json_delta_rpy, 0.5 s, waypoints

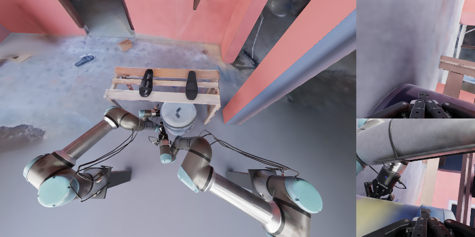R 428 152 280, 96 19 -20, 16 19 97, 0. L 633 109 51, 22 -88 -42, 34 -34 88, 0. Camera 104 4 1178, 38 1 -92, 1 -100 -1

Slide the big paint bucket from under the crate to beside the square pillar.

{"right": {"position": {"x": 3.7, "y": -3.7, "z": 6.7}, "rotation": {"roll": 0.3, "pitch": -0.3, "yaw": 0.5}}, "left": {"position": {"x": 0.4, "y": -1.4, "z": -1.3}, "rotation": {"roll": 0.1, "pitch": 0.2, "yaw": 0.8}}}
